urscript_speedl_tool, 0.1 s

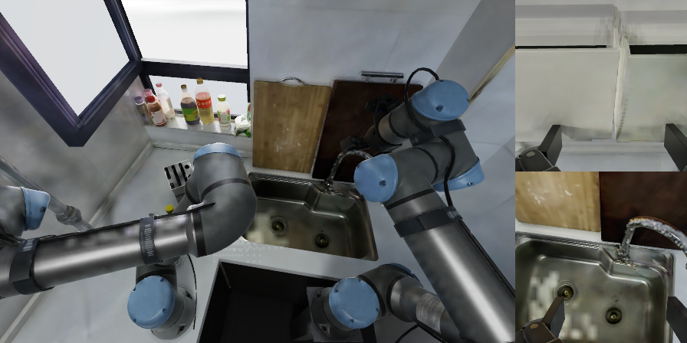R 323 466 491, -2 87 49, 100 2 0, 87. L -706 454 206, -69 71 11, 15 0 99, 88. Camera 1079, 0 76 66, 100 -1 0

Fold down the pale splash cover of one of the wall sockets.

speedl(in_tool([0.000, 0.000, 0.000, 0.00, 0.00, 0.00]), a=5) # right
rq_move(1) # right
speedl(in_tool([0.011, 0.000, 0.006, 0.00, 0.00, 0.00]), a=5) # left
rq_move(0) # left
